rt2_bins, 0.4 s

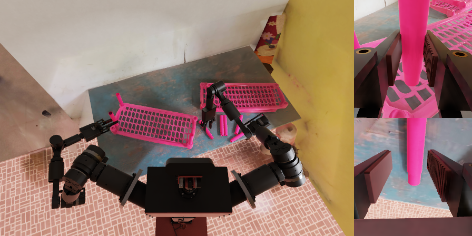R 438 -182 69, -21 -6 -97, 53 -85 -6, 41. L 439 460 185, 61 -75 -26, -78 -63 0, 22. Camera -196 45 1408, 47 0 -88, 0 -100 0

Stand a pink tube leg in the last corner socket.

0 125 124 124 119 128 123 130 122 153 113 127 129 129 208
